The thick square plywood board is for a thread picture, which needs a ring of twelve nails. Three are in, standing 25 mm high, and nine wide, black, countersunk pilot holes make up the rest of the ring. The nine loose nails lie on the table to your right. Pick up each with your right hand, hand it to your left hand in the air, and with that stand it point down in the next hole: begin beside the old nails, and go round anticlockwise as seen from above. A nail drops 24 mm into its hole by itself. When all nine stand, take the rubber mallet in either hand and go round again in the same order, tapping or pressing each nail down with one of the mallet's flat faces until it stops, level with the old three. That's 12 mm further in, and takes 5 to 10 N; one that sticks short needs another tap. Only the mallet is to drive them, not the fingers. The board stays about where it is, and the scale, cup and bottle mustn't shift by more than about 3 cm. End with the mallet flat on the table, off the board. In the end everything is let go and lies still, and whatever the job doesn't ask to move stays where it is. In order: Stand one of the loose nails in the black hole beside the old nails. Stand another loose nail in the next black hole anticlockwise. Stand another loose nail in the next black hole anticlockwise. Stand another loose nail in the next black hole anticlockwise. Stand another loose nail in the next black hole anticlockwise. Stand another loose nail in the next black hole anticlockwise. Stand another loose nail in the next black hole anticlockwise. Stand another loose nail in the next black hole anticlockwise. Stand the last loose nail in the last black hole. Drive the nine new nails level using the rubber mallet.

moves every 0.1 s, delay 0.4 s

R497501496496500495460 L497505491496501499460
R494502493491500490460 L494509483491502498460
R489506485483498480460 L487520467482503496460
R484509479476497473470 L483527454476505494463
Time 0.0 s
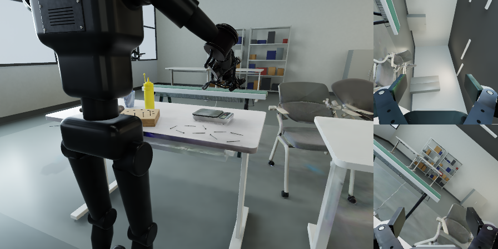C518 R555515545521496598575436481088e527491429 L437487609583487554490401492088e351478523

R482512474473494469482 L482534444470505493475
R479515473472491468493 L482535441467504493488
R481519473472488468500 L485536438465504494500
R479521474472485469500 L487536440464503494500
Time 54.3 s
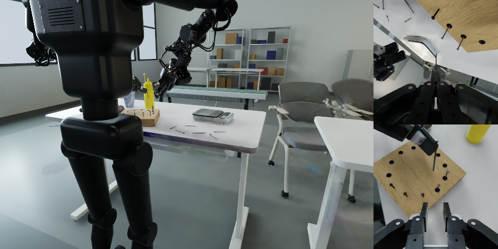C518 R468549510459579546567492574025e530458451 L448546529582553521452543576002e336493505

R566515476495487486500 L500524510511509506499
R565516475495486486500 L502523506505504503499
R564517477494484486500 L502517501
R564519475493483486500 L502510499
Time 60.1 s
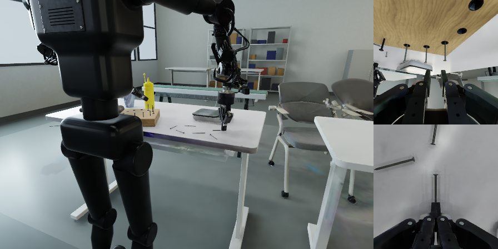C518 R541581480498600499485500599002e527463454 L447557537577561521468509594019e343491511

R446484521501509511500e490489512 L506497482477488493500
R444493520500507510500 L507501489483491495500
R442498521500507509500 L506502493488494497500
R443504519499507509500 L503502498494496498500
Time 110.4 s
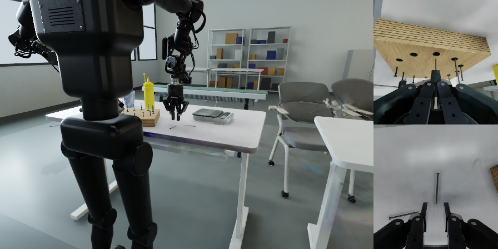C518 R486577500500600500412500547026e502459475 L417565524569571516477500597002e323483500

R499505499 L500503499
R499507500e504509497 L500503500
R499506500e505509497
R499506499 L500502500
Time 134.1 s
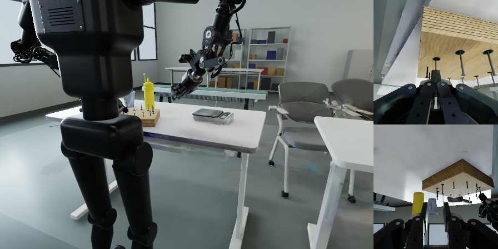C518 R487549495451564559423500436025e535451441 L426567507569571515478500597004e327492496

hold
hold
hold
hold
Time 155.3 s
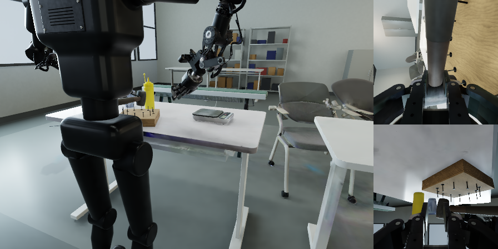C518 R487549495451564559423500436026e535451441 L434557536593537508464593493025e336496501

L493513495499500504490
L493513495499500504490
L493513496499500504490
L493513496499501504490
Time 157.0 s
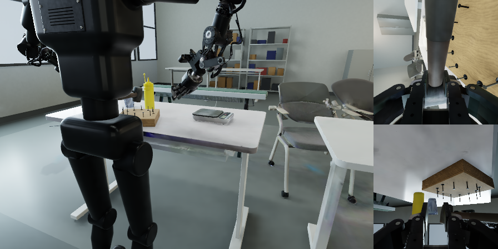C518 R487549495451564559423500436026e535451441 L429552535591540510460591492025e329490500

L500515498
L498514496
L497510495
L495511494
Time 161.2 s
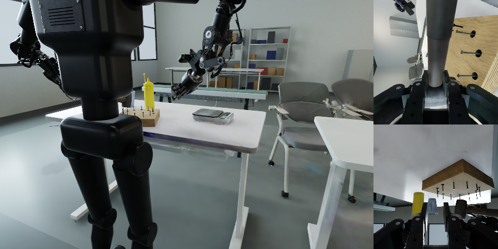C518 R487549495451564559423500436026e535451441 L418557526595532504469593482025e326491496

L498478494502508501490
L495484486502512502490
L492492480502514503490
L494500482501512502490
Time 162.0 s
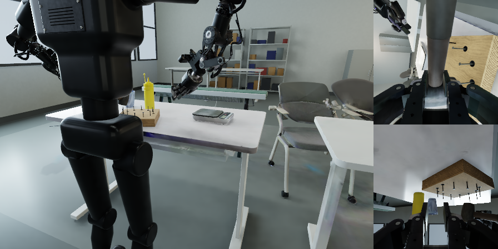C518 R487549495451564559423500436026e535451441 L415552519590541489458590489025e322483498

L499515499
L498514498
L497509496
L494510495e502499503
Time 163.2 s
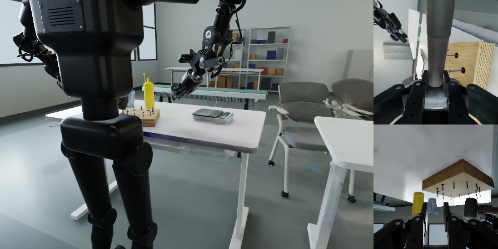C518 R487549495451564559423500436026e535451441 L414557515591538482460591493025e326485503

L492510496500501504490
L495506498500501504490
L498502500500501504490
L499492501500502504490
L500483501500502503490
L503480490501505501490
L508480480502509500490
L507494479502510500490
L506505483502509500490e509501510
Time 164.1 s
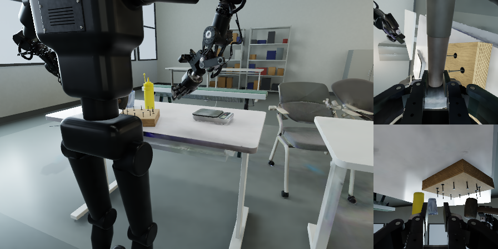C518 R487549495451564559423500436026e535451441 L413556515588543480455589493025e325482503

L503509489500505500490e509502509
L501505497
L500510500
L499515500
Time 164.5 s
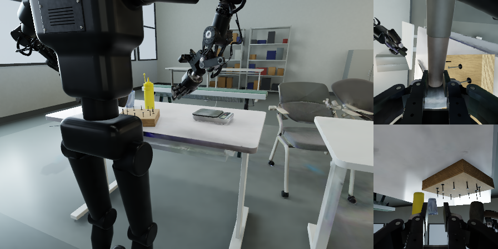C518 R487549495451564559423500436026e535451441 L415552508584545471453588501025e324479504

L498513498
L496509497
L493510497
L491511496
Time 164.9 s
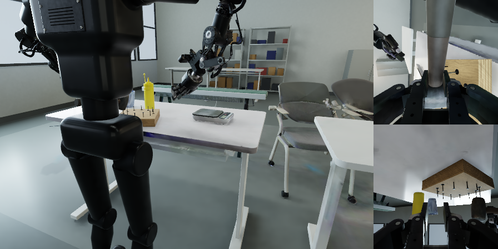C518 R487549495451564559423500436026e535451441 L415556506584545469454589502025e327480506

L492511496
L492510497500501503490e501498503
L492510497500501503490e501498503
L493510498501501504490
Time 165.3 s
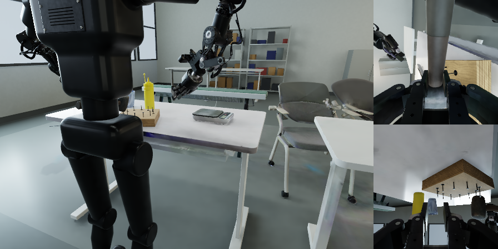C518 R487549495451564559423500436026e535451441 L415557506585542469456590502025e328482506

L493510498501500504490
L493510498501500504490
L492510498500501504490
L492510498500501504490
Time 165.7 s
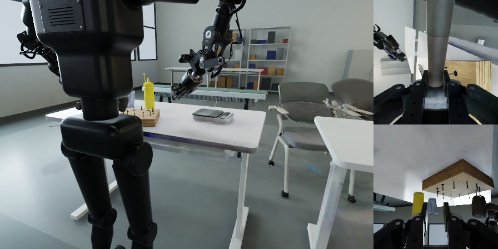C518 R487549495451564559423500436026e535451441 L415557505586541469457590502025e328482507

L492510498500501503490
L492510498500500503490
L492510498500500504490
L492510497500501504490
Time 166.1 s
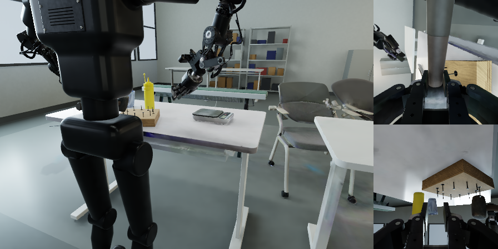C518 R487549495451564559423500436026e535451441 L416557505586542469457590502025e328482507

L492510497501501504490
L492510497501501504490
L495506499500501504490
L498502501500501504490
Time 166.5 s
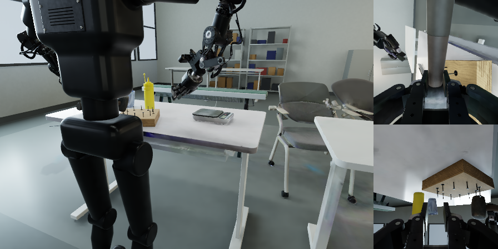C518 R487549495451564559423500436026e535451441 L416557506586541470457590501025e328482507

L499492501501501503490
L500483501501502502490
L509480494500506500490
L519480488500511499490
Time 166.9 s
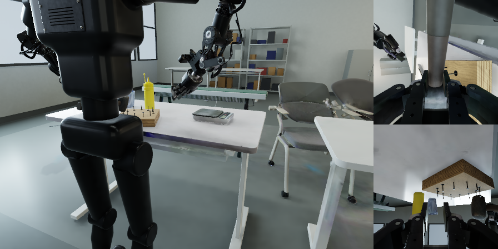C518 R487549495451564559423500436026e535451441 L416557506585542469456590502025e328482507

L519492485500512499490
L518503487500510498490
L508509492500506498490e517505512
L503506496e511500509
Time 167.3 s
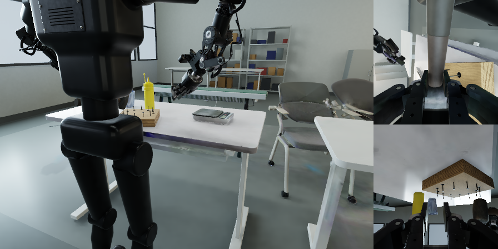C518 R487549495451564559423500436026e535451441 L417553504581546464452588505025e328478508

L499510500
L499515501
L498512499
L496508498
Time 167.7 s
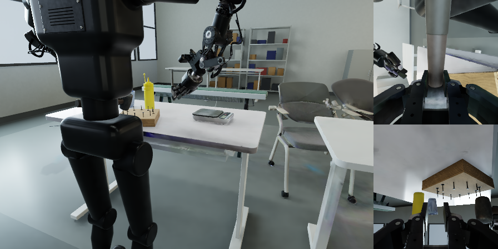C518 R487549495451564559423500436026e535451441 L421553499577544455455589510025e333480512

L493509499
L491511499e502499503
L492511499e502498503
L492510499501501504490
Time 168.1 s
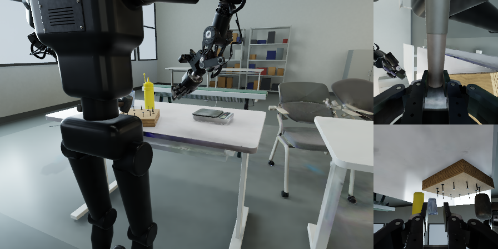C518 R487549495451564559423500436026e535451441 L421557499578543454456589510025e335482513

L493510499501500504490
L493510499501500504490
L492510499501501504490
L492510499501501504490
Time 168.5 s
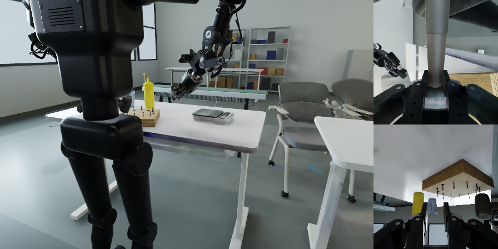C518 R487549495451564559423500436026e535451441 L421557499579541455458590509025e336482513

L492510499501501503490
L492510499501501503490
L494508499501501504490
L496506500501501504490
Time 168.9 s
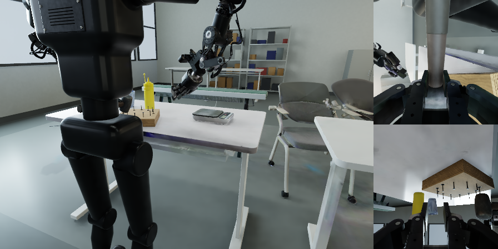C518 R487549495451564559423500436026e535451441 L421557499579541455458590509025e336482513

L498499501501501503490
L500492502
L497483505503501502490
L496474509505501501490
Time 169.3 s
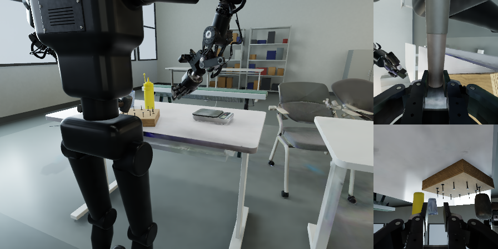C518 R487549495451564559423500436026e535451441 L421557499579542455458590509025e336482514

L487472518514505502490
L478474525523510503490
L471479535529513505490e487453502
L469482540531516506490e491455500
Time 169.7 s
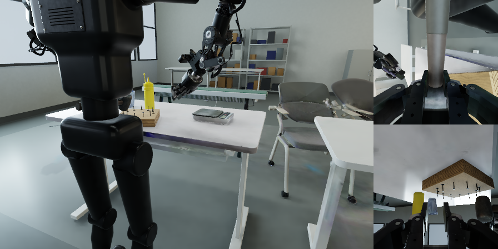C518 R487549495451564559423500436026e535451441 L420553499576547455454588513025e334477514

L468489544531518507490
L469494544529519508490
L468503542526520509490
L470508542524520509490
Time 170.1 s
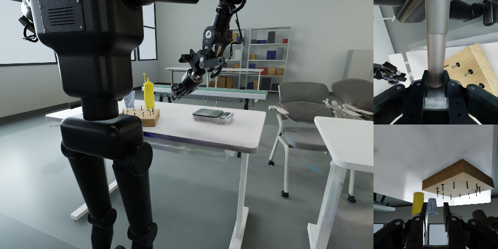C518 R487549495451564559423500436026e535451441 L410546509565566462453574548025e328462515

L470516541521521510490
L472520538520522511490e516493513
L475527535519524512490e522496517
L478529534518526513490
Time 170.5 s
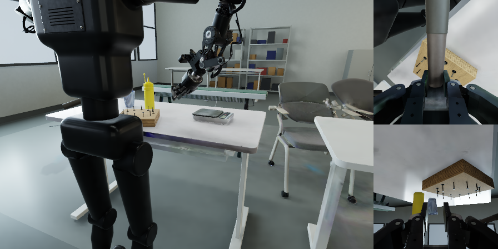C518 R487549495451564559423500436026e535451441 L396546526546586477466541585025e327453515

L484534527514522512490
L488539519511518511490
L494537509506511507490
L498532502501505503490
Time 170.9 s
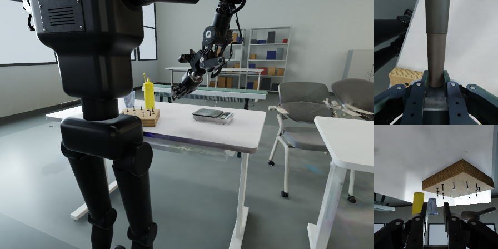C518 R487549495451564559423500436026e535451441 L384555539527596490488514598025e332451518

L500522500
L500514500
L501506501e507500503
L501502501e505497503
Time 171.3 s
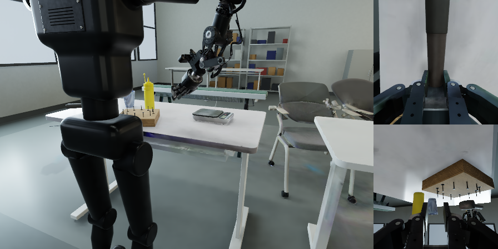C518 R487549495451564559423500436026e535451441 L377571549510599502513497599025e341458524

L502499503
L503498503
L502499502
L501499501
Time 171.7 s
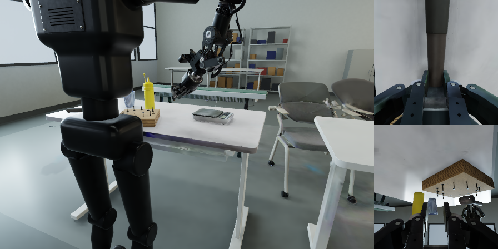C518 R487549495451564559423500436026e535451441 L377576548509600501514498599025e344462525

hold
hold
L501503500
L501506500
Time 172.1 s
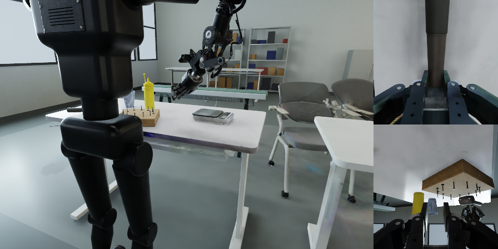C518 R487549495451564559423500436026e535451441 L377576549510600501515498599025e344462525

L500505500
L500505500
L500506500
L500506499
L500505499
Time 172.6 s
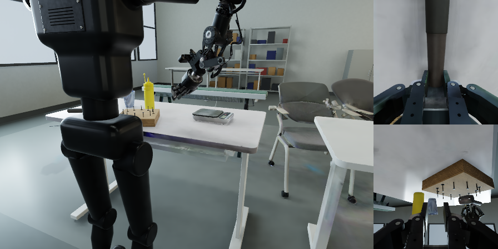C518 R487549495451564559423500436026e535451441 L377577549510600501515497599025e345462525

L501504500
L501504500e506499502
L500502499e505498502
L500500500
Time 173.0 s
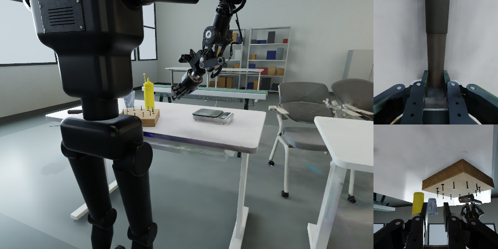C518 R487549495451564559423500436026e535451441 L377579549510600501515497599025e346464525

hold
hold
hold
L500500500500500500526
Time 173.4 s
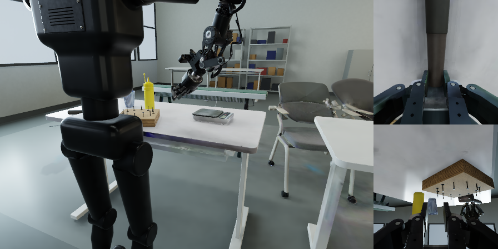C518 R487549495451564559423500436026e535451441 L377580549510600501514498599025e347464526

L500500500500500500526
L500500500500500500522
L500501499500500500506
hold
hold
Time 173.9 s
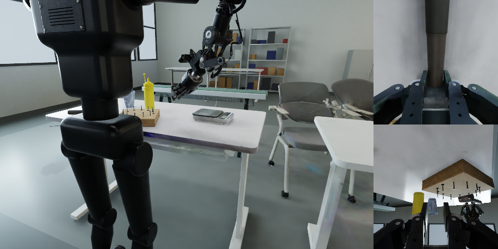C518 R487549495451564559423500436026e535451441 L377580549510600501515497599036e347463526

hold
hold
hold
L499497500
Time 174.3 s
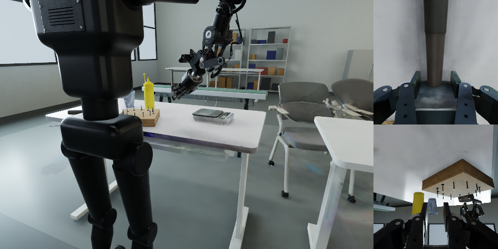C518 R487549495451564559423500436026e535451441 L378580549510599502515497599050e347463526

L499493500
L497480502
L496469502
L495459504
L495454504
L496454505
L497455505
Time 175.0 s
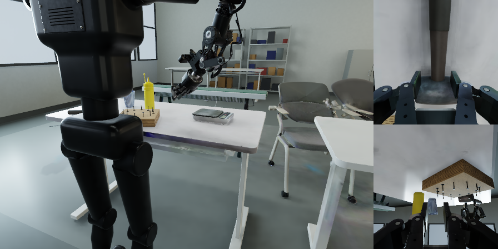C518 R487549495451564559423500436026e535451441 L378575548510599500515498599050e345459525

L497466505e495473493
L498477505e500479496
L500488504
L501495502
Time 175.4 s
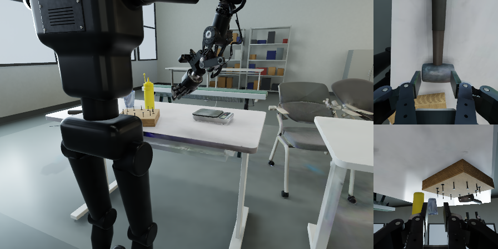C518 R487549495451564559423500436026e535451441 L377560548510600500515498599050e340449523

hold
hold
L499499501
L499499501
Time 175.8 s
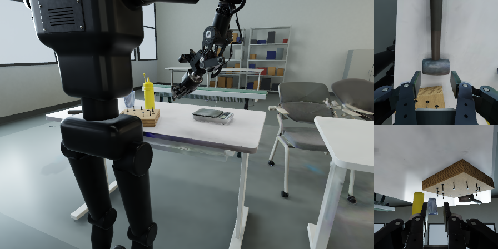C518 R487549495451564559423500436026e535451441 L376550549510600501515497599050e338441521

hold
hold
hold
hold
hold
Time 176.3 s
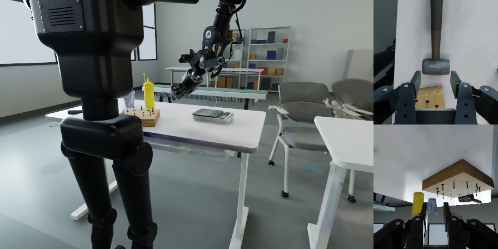C518 R487549495451564559423500436026e535451441 L376550549510600501515497599050e338441521

hold
hold
hold
hold
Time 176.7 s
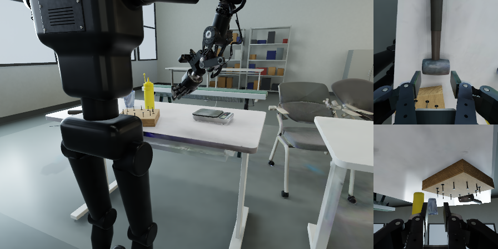C518 R487549495451564559423500436026e535451441 L376550549510599501515497599050e338441521

hold
hold
hold
hold
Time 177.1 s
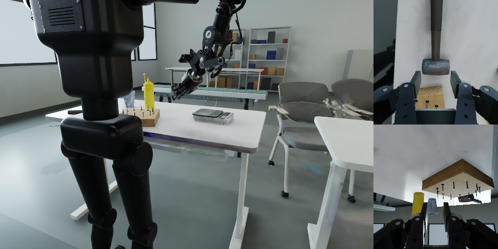C518 R487549495451564559423500436026e535451441 L376550549510600501515497599050e338441521

done
